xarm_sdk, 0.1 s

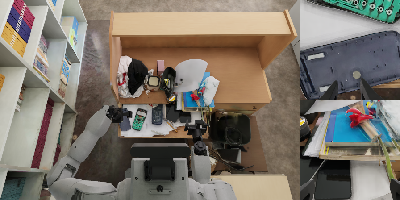R 436 -253 116, 92 -2 -40, -2 -100 0, 90. L 475 232 51, 8 -22 -97, -100 0 -8, 26. Camera 57 27 1351, 39 1 -92, 0 -100 -1
right.set_servo_cartesian([436.4, -253.1, 116.3, 179.7, -66.5, -0.9])
right.set_gripper_position(846)
left.set_servo_cartesian([475.1, 232.0, 51.1, -175.3, -12.5, -90.9])
left.set_gripper_position(247)

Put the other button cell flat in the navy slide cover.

right.set_servo_cartesian([436.4, -252.9, 116.3, 179.8, -66.5, -1.1])
right.set_gripper_position(843)
left.set_servo_cartesian([471.2, 248.0, 48.7, -176.2, -11.9, -90.9])
left.set_gripper_position(258)
